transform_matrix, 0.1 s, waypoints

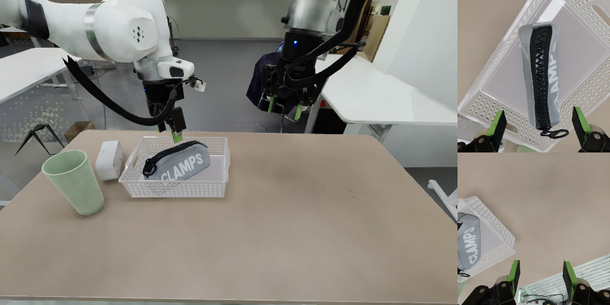R 478 -123 245, -15 10 -98, -55 -83 0, 56. L 528 175 135, -7 -6 -100, -72 -69 9, 82. Camera 21 9 484, 78 -1 -62, 1 -100 2
right matrix: 0.820 -0.554 -0.147 0.478 -0.545 -0.833 0.098 -0.123 -0.176 0.000 -0.984 0.245; gripper: 0.056
left matrix: 0.689 -0.721 -0.066 0.528 -0.724 -0.687 -0.056 0.175 -0.005 0.086 -0.996 0.135; gripper: 0.082

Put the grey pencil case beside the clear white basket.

right matrix: 0.817 -0.557 -0.150 0.477 -0.547 -0.831 0.106 -0.124 -0.184 -0.005 -0.983 0.246
left matrix: 0.688 -0.724 -0.059 0.527 -0.726 -0.685 -0.054 0.173 -0.001 0.080 -0.997 0.135; gripper: 0.083
